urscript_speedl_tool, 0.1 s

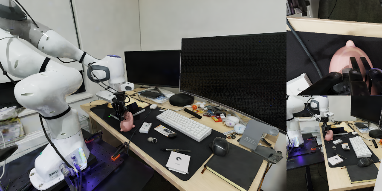R -144 402 725, 0 100 1, -72 -1 70, 8. Camera 488, -2 35 94, 100 4 0

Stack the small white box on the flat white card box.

speedl(in_tool([0.000, 0.002, -0.082, 0.00, 0.00, 0.00]), a=5)
rq_move(230)
